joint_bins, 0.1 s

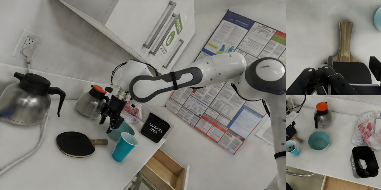R joints 6 35 17 -104 -23 134 -65, 601 222 101, 2 -11 -99, -98 -18 0, 63. Camera 62 665 425, 70 -70 -14, -54 -65 53

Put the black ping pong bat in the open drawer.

132 133 123 130 122 130 132 181
